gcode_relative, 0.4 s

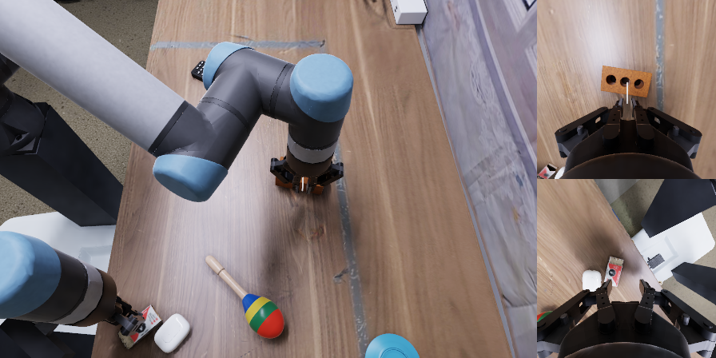R 330 -172 61, 0 0 -100, -79 61 0, 54. L 658 30 62, 0 0 -100, 99 -15 0, 16. Camera 575 -253 668, 2 45 -90, 100 -7 -1

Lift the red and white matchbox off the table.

T1 G91 G1 X4.3 Y-14.9 Z-24.3 A-0.2 B0.3 C-4.2 S54.0
T2 G91 G1 X0.3 Y0.1 Z-0.1
